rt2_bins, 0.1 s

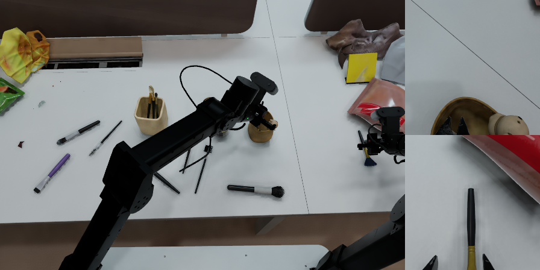R 360 -501 55, 48 7 -87, 6 -100 -4, 32. L 445 -170 111, 44 -62 -65, -73 -67 14, 7. Camera -10 7 849, 45 0 -89, -1 -100 0

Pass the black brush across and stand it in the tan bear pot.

0 128 128 128 128 128 129 157 128 128 128 128 128 128 247
